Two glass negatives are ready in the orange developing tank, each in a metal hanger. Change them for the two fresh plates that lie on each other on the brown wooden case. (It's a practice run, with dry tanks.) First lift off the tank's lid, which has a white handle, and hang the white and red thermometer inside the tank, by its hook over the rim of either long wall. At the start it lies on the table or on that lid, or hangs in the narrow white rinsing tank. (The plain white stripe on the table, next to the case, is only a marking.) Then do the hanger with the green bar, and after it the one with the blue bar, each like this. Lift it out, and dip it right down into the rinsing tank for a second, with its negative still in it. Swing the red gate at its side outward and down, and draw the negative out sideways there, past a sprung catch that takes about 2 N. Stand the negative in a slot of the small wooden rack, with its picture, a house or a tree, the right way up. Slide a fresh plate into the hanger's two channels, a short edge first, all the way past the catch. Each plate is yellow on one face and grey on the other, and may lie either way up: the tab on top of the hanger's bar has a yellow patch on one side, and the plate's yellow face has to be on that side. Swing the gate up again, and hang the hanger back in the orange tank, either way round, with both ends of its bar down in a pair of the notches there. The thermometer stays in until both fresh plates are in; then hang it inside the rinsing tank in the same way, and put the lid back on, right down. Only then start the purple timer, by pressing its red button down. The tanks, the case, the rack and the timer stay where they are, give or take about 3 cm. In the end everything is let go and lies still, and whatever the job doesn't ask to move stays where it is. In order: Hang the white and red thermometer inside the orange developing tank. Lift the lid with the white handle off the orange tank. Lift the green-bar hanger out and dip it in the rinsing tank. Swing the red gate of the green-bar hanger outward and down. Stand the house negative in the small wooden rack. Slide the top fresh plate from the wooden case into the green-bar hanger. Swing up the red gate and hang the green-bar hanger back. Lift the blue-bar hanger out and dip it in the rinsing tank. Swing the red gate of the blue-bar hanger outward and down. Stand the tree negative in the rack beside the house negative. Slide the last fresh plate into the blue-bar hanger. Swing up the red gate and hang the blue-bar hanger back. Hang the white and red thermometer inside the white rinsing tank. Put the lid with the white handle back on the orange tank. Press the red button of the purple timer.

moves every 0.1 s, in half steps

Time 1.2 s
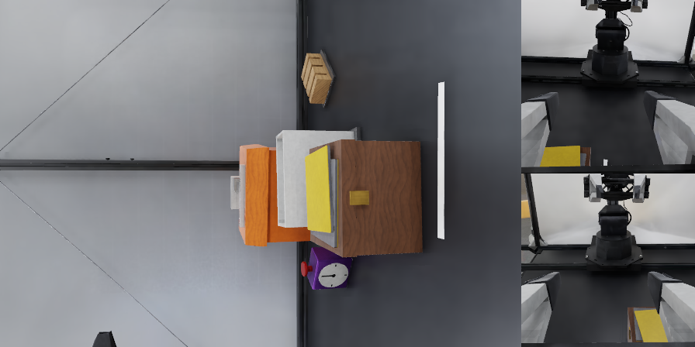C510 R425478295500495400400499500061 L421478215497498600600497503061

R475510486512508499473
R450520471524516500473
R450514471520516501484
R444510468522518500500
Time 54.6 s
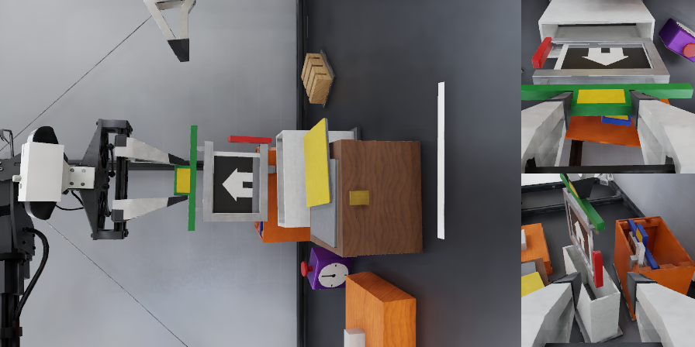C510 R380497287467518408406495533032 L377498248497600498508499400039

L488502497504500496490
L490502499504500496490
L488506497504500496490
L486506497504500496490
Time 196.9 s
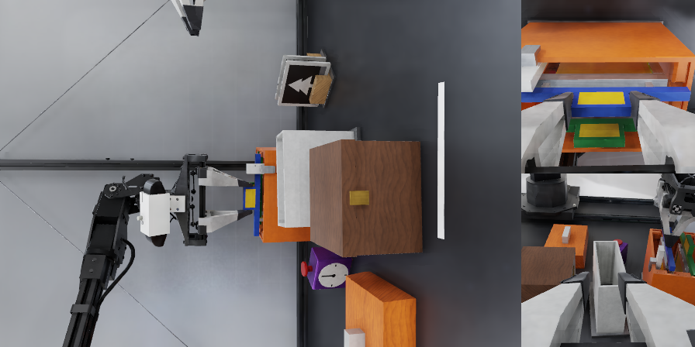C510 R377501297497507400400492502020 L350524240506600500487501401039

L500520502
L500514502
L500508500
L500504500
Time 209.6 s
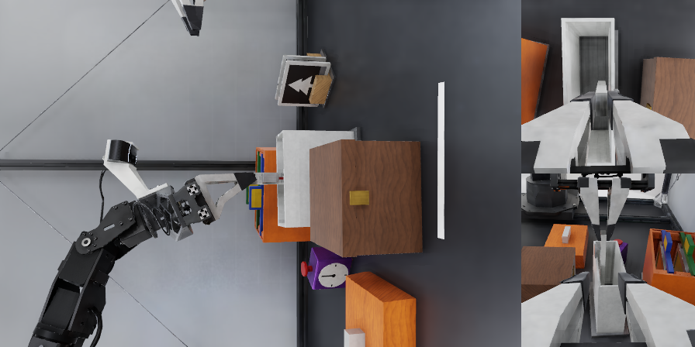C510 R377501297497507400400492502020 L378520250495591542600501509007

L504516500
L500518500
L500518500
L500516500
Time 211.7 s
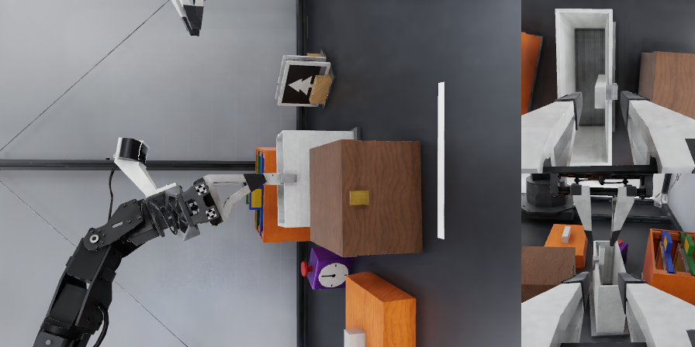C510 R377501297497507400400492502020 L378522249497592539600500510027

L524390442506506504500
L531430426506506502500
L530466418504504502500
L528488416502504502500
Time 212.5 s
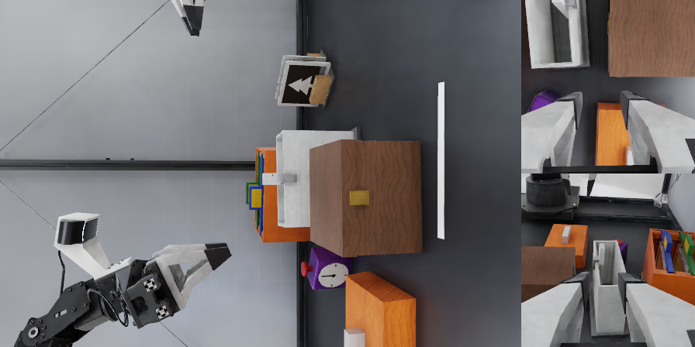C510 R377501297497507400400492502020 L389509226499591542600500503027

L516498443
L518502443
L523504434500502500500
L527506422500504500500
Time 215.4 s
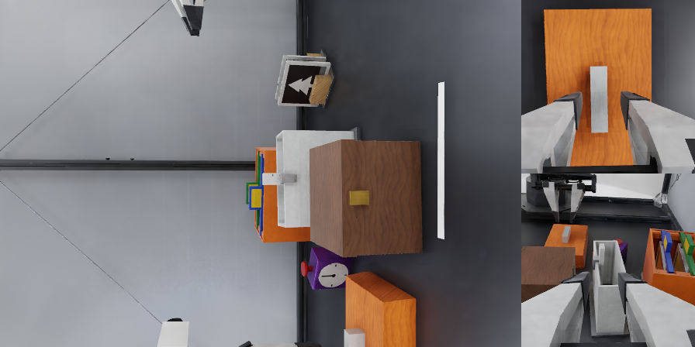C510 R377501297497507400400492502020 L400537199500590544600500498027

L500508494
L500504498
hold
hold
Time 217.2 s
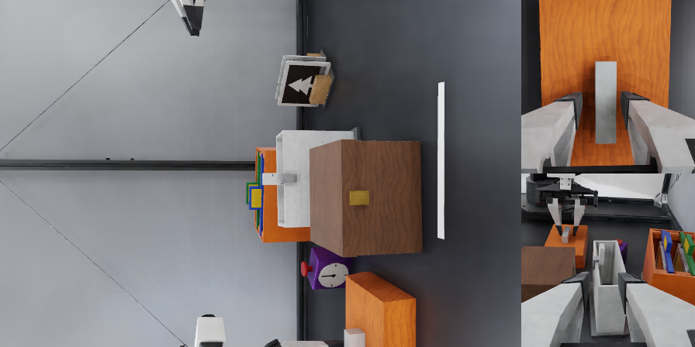C510 R377501297497507400400492502020 L399546198500590543600500500027

hold
hold
hold
L504500500
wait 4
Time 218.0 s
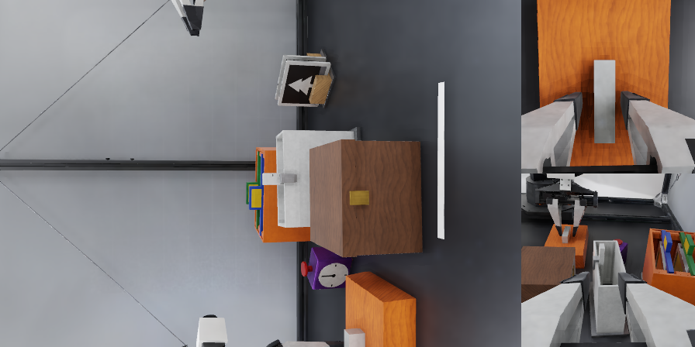C510 R377501297497507400400492502020 L399547198500590543600500500027

L500498502500502500472
L500498502500502500472
L502498502500500500485
L500498502500500500487
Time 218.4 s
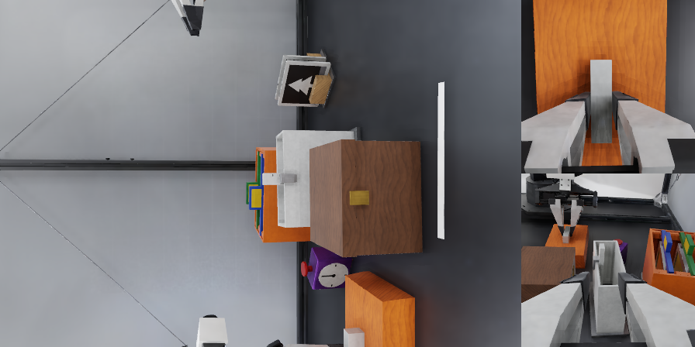C510 R377501297497507400400492502020 L400547198500590543600500499013

L500496504502500500487
L500498502500500500487
hold
hold
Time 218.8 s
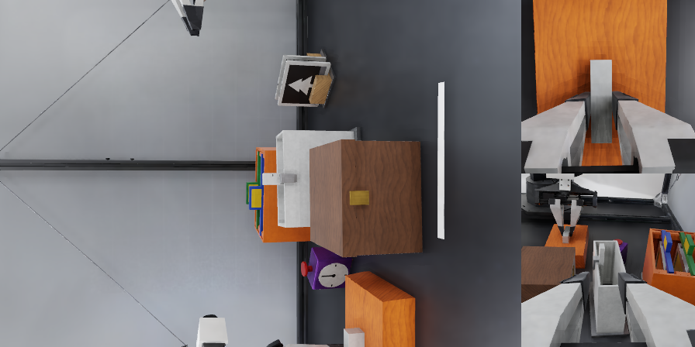C510 R377501297497507400400492502020 L400547198500591542600500499013

L500452502
L498402502
L496368502
L494360500
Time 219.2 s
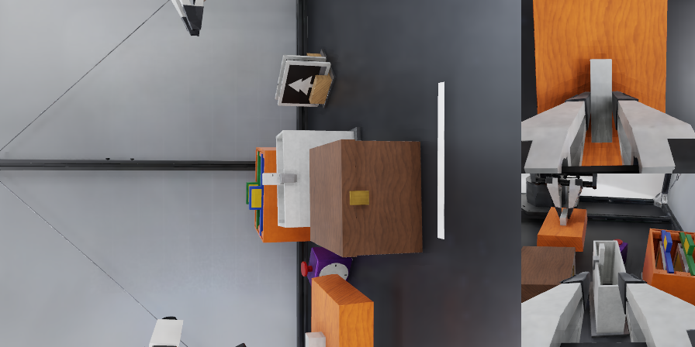C510 R377501297497507400400492502020 L400532198502591542600498500014

L492360501
L492360503
L473370518
L456380533504502504490
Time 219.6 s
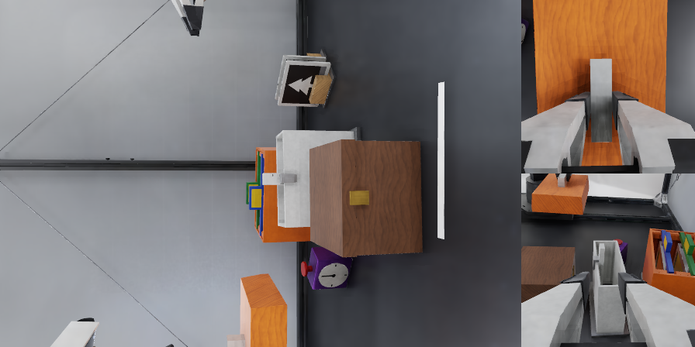C510 R377501297497507400400492502020 L400512199502591541600499497014

L439424544
L427464551502500502490
L424488555502500502490
L443494542
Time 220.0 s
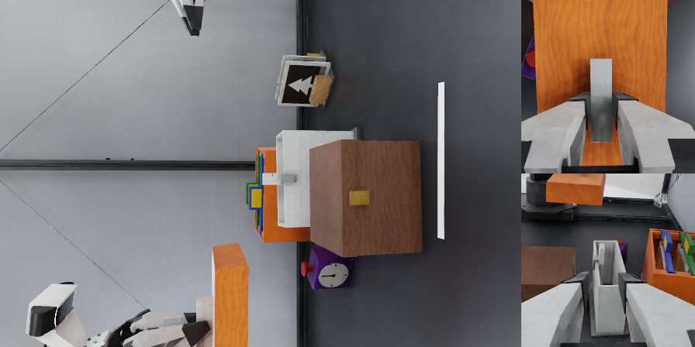C510 R377501297497507400400492502020 L389503207502591541600500495014

L441494542504500502490
L435494549504502502490
L426496555504502504490
L441494542506500504490
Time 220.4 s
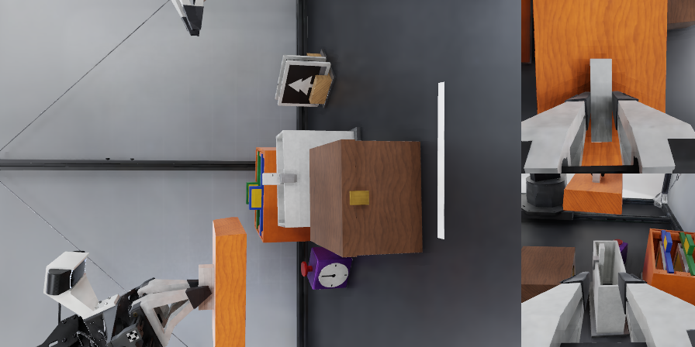C510 R377501297497507400400492502020 L380504215503591542600500492014

L441492540506500504490
L433490547506500504490
L424492553
L441492540504500502490
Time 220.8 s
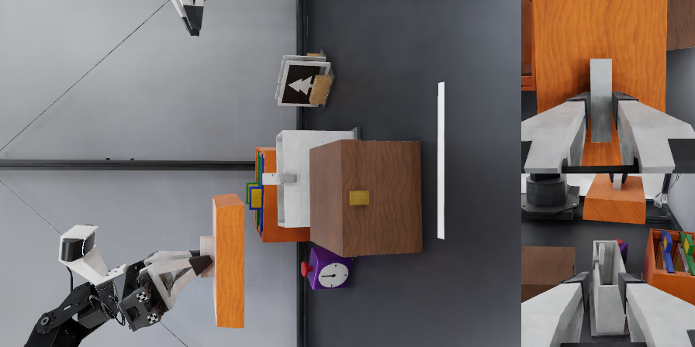C510 R377501297497507400400492502020 L370505223503590542600501491014

L443492540
L437492544504502504490
L423492551504502504490
L440490536504500504490
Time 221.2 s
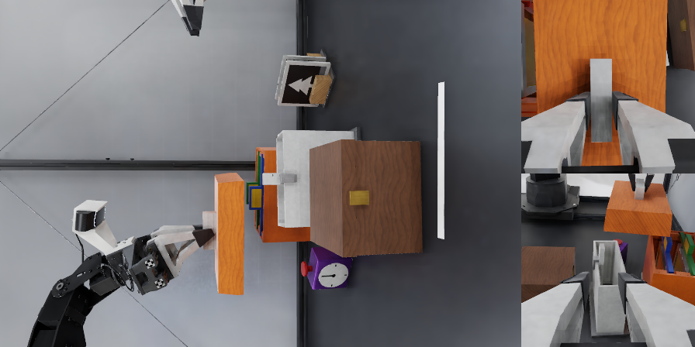C510 R377501297497507400400492502020 L362506230504590542599501488014

L440486536504500504490
L435486543506502504490
L427488545506502506490
L440486534506500504490
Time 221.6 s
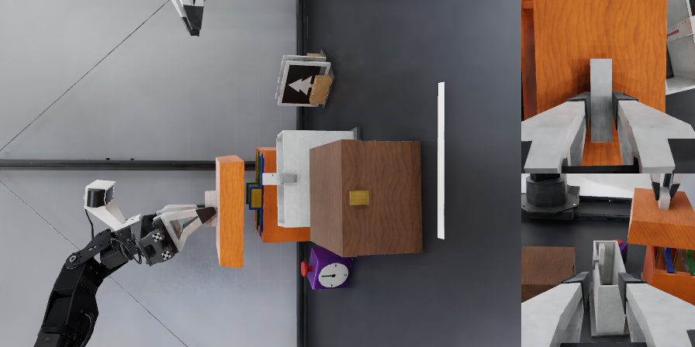C510 R377501297497507400400492502020 L352507238505590543599501486014

L455498521506498504490
L469508512504498504490
L475512510504498504490
L476508508506498504490
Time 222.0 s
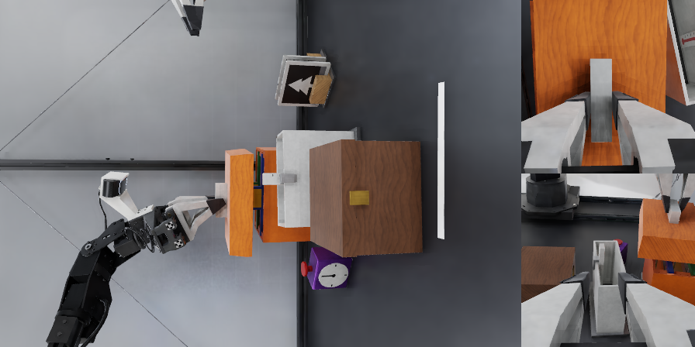C510 R377501297497507400400492502020 L349512240505590542599501485014

L478502508506498506490
L480500503506498506490
L482500501504498504490
L482502499
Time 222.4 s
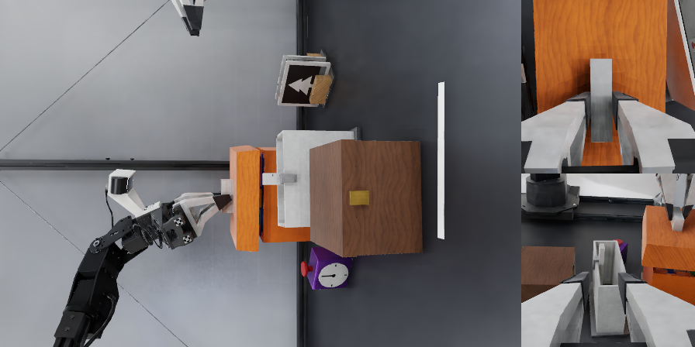C510 R377501297497507400400492502020 L348514242505590543599502485014

L482502499
L484498501504498504490
L484492499506498504490
L488488497506498502490
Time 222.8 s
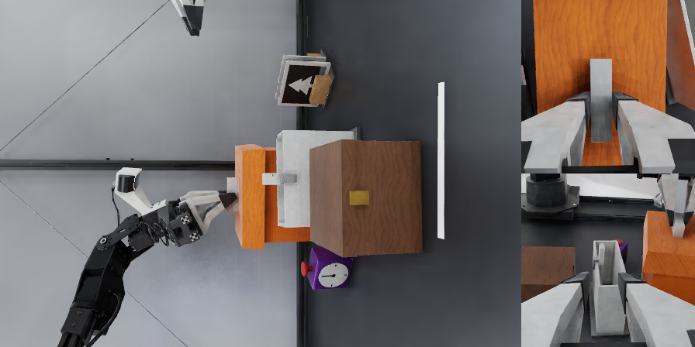C510 R377501297497507400400492502020 L347516242505590543599502484014

L486488495
L487488493
L490488495
L490486495
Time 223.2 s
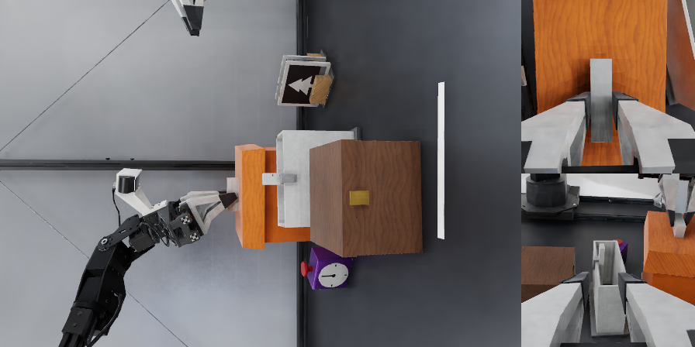C510 R377501297497507400400492502020 L347516242505590544599502485014

L490486495
L494488496
L496488498
L500490502
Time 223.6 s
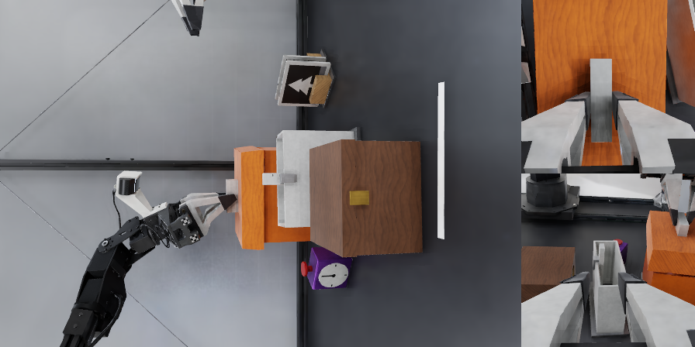C510 R377501297497507400400492502020 L345516242504589544599502486014

L502490500
L502490500
L500492502
L502496500
hold
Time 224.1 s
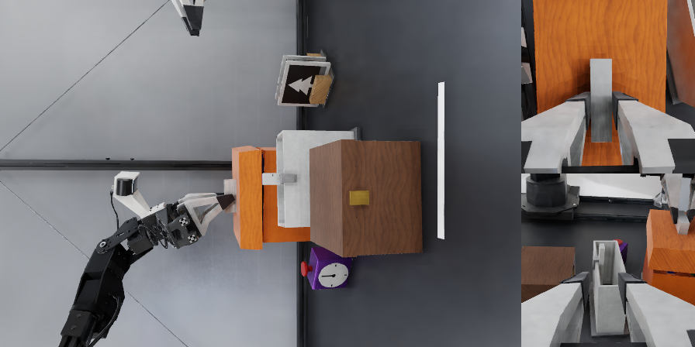C510 R377501297497507400400492502020 L345515242504589545599503486014

hold
hold
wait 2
L502504500498500502490
L502510498
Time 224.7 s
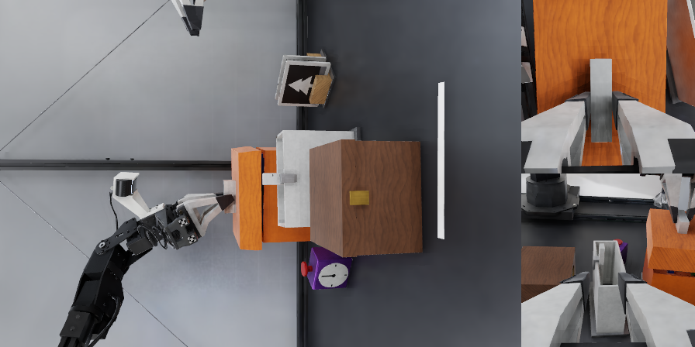C510 R377501297497507400400492502020 L345515241503589545599503486014

L500510498
L502512498498498502490
L498510502
L497506508
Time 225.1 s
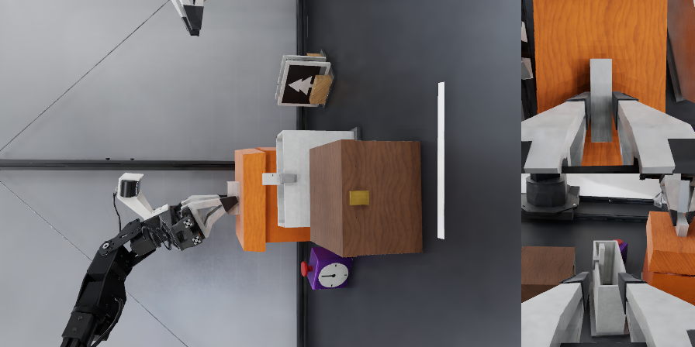C510 R377501297497507400400492502020 L345517241502590544599504487014

L497508510498500498490
L497510512496500496490
L497514512494500494490
L495524512493500492490
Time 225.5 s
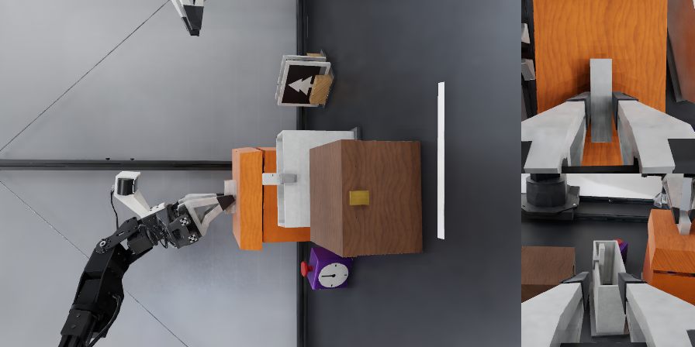C510 R377501297497507400400492502020 L344516241503590544599503486014

L499524510494500494490
L499522508496500496490
L498518506
L501518508
L499518508
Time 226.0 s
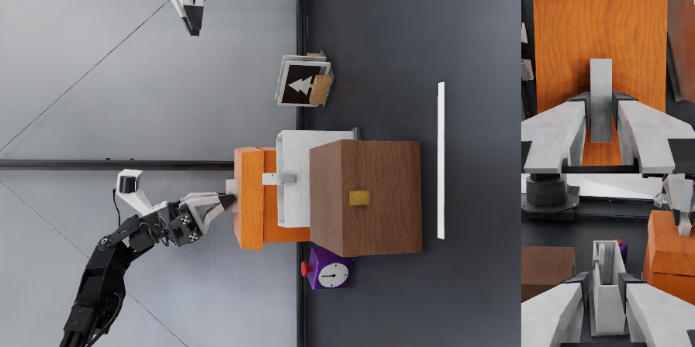C510 R377501297497507400400492502020 L344516242504590543599502486014

L501518508
L500512506
L500512502
L500512500
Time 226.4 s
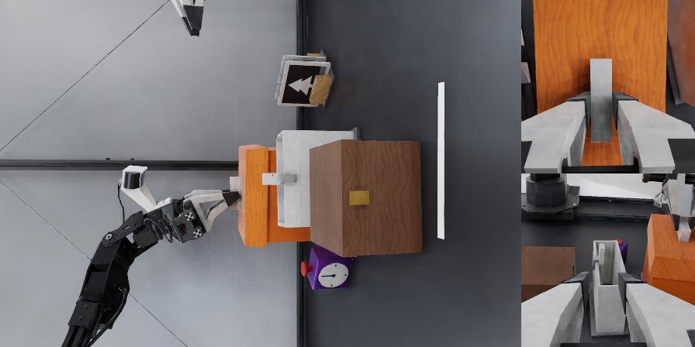C510 R377501297497507400400492502020 L345518243505591542599501486014

L498504498
hold
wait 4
L498500498500498500514
L498500498500500500511
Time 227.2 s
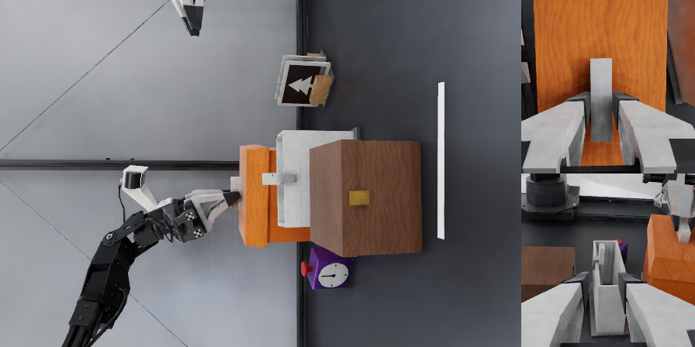C510 R377501297497507400400492502020 L344518243505591542599501486019

L500500498500500500509
hold
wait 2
L504460498500498500500
L506418494498496498500
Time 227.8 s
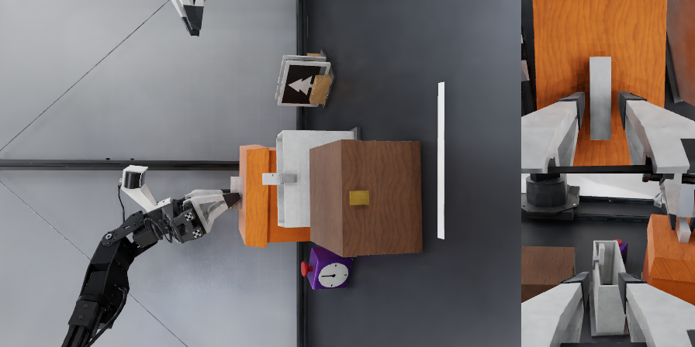C510 R377501297497507400400492502020 L345517242506591540599500487023

L524420474496486500500
L541438453494474502500
L541460459496478504500
L547478459494478502500
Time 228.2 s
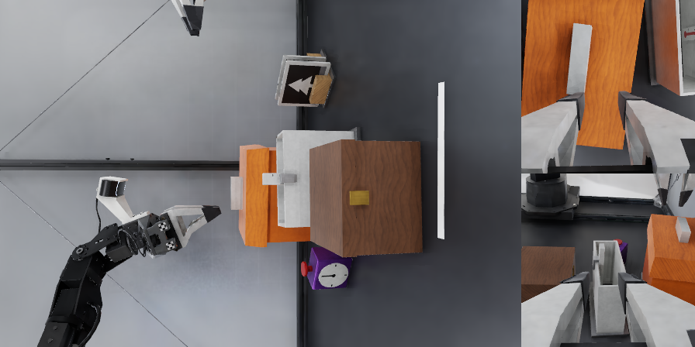C510 R377501297497507400400492502020 L350509235501593536600498501023

L555486450492474501500
L541486457494480502500
L543488455494478502500
L549494448492472501500
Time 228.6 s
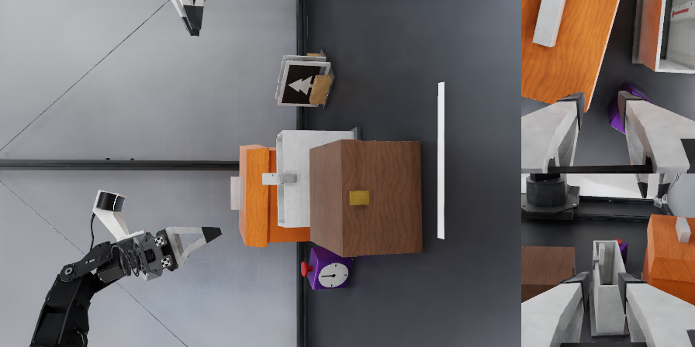C510 R377501297497507400400492502020 L357509227497595531598498518023

L543494459492478503500
L541508459492482503500
L543526455492478503500
L537528459494480500500
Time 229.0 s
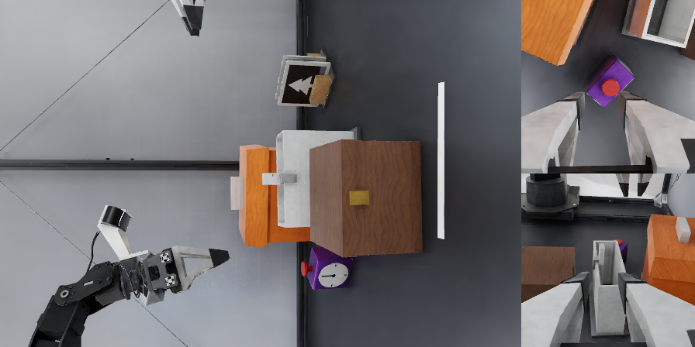C510 R377501297497507400400492502020 L364512219493597524595499532023

L528544472496488502500
L517558483498494502500
L513564489498496502500
L508544493
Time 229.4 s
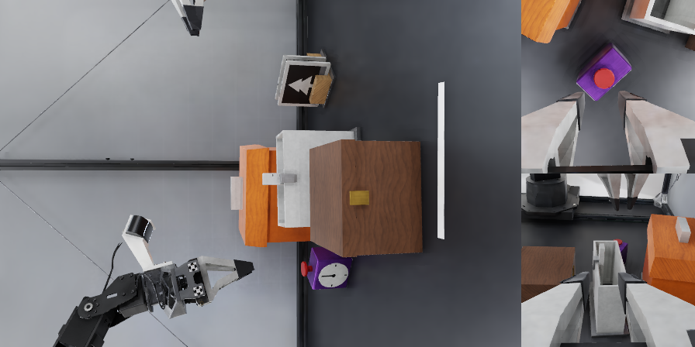C510 R377501297497507400400492502020 L367521216491597523593500537023

L506540498
L504544500
L504546500
L504540500
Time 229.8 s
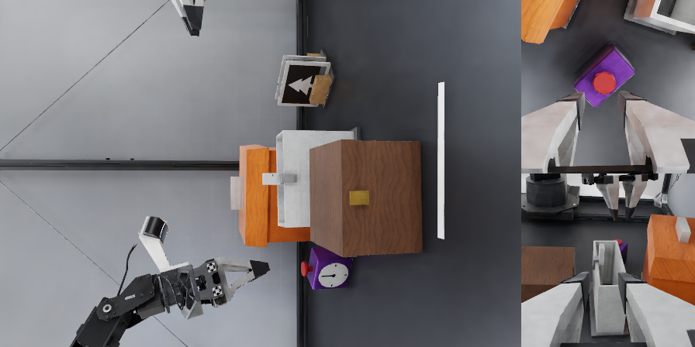C510 R377501297497507400400492502020 L367527216490597523593501538023

L504534500
L504530500
L504530500
L504530500
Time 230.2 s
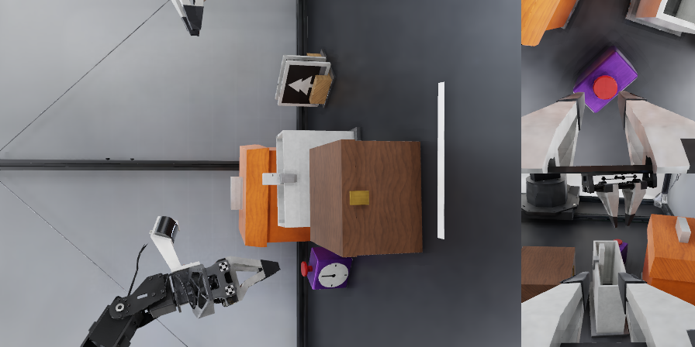C510 R377501297497507400400492502020 L367530216490597523593501538023

L504528500
L504524500
L506518500
L504512500
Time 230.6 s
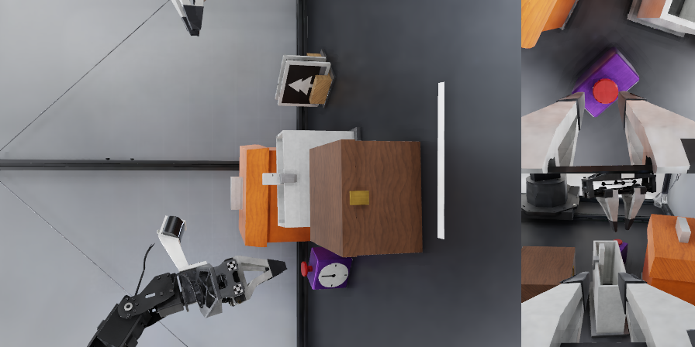C510 R377501297497507400400492502020 L367532216490597523592501538023

L506510500
L506510500
L506510500
L504506500
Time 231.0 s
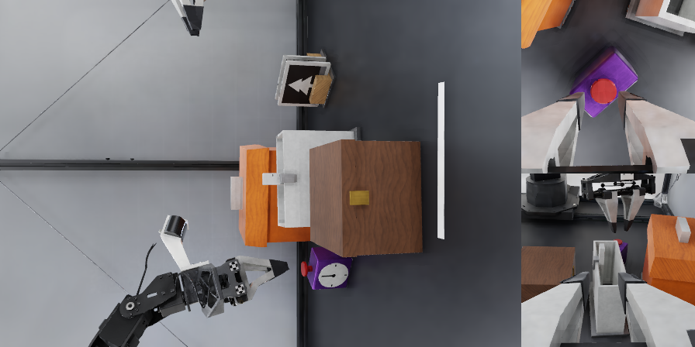C510 R377501297497507400400492502020 L368533216490597523593501538023

L502506500
hold
hold
hold
hold
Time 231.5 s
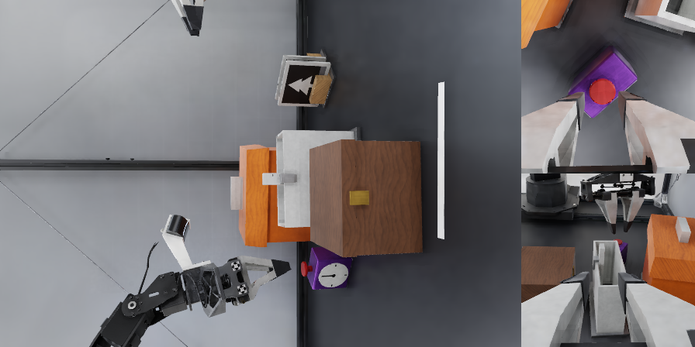C510 R377501297497507400400492502020 L368534216491597522593500537023

L500506500500500500476
L500512498500500500476
L500510500500500500488
L500512500
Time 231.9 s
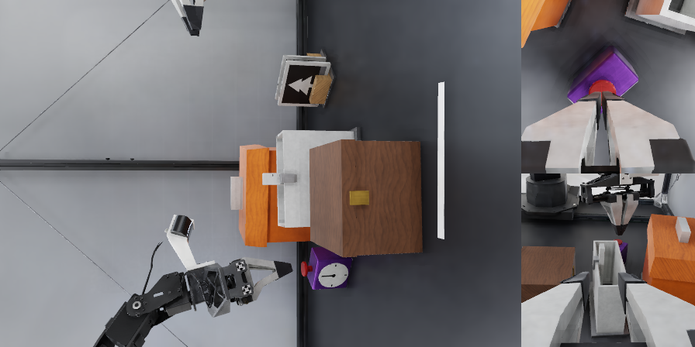C510 R377501297497507400400492502020 L368535216491597522593501537000

L500514500
L498512500
L500512500
L500514500
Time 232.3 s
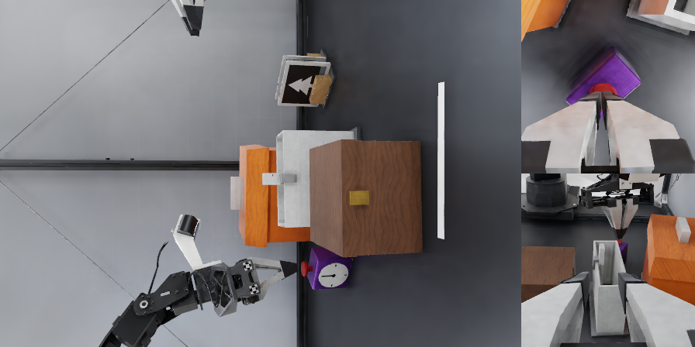C510 R377501297497507400400492502020 L368538215491597522593501537000

L500512500
L500512500
L500514500
L500512500
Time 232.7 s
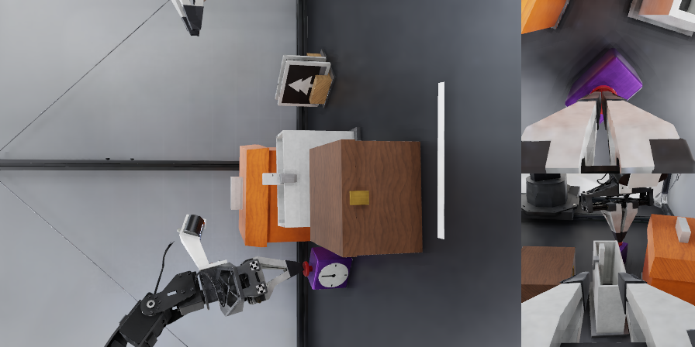C510 R377501297497507400400492502020 L368540216490597522593501537000

L502514500
L500516500
L500514500
L500500500
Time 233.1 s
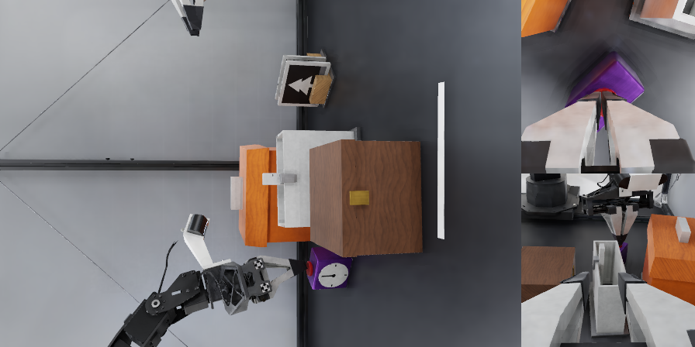C510 R377501297497507400400492502020 L367541216490597523593501537000

L500500500
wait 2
L500460500500500500540
L502420498500500500540
L505386490504500502530
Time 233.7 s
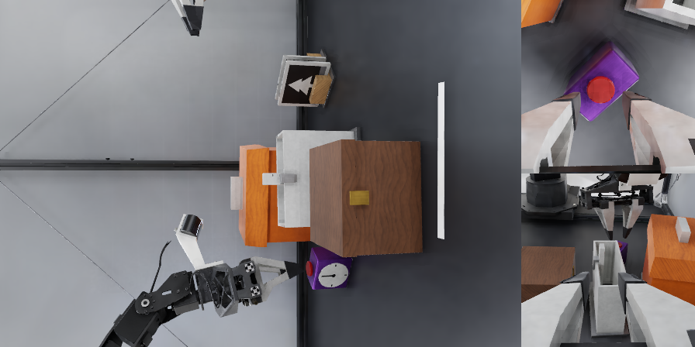C510 R377501297497507400400492502020 L369536215492598520593500536034

L511370481506498504510
L523376462504498504500
L531384450504498504500
L520420465504498504500
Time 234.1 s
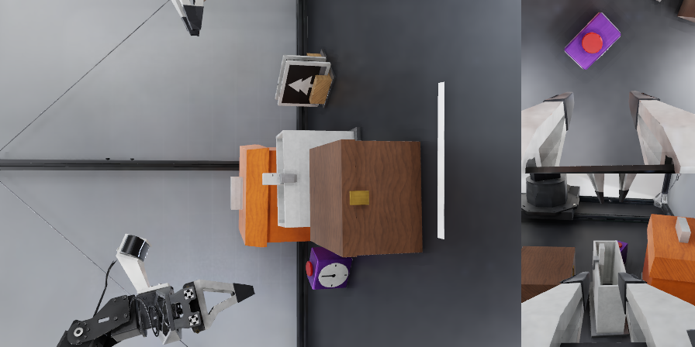C510 R377501297497507400400492502020 L373518209492597521594500535039

L507456485504496504500
L498482496
L496486500504496502500
L496486500
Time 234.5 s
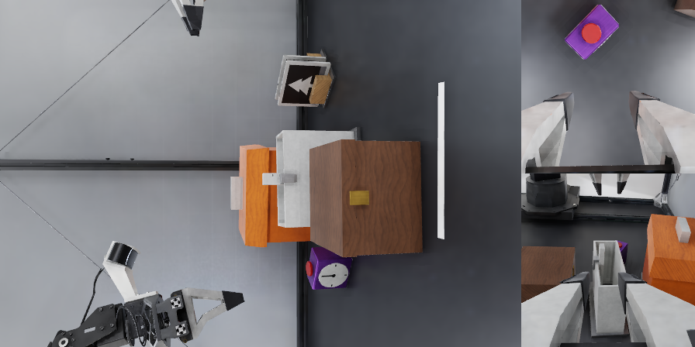C510 R377501297497507400400492502020 L374515207491597521593501536039

L496486500
L496488500
L496492500
L496494502
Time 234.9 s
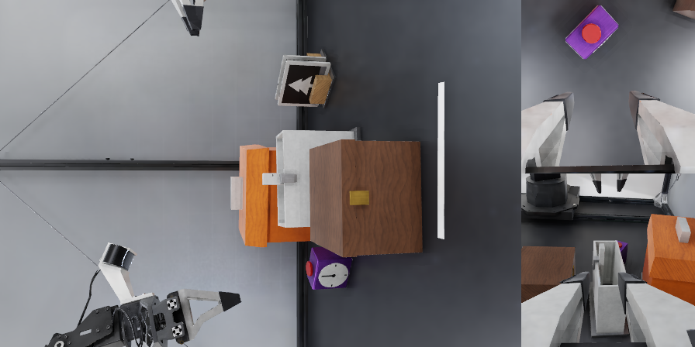C510 R377501297497507400400492502020 L374514207491597522593501536039

L496496502
L498498500
hold
hold
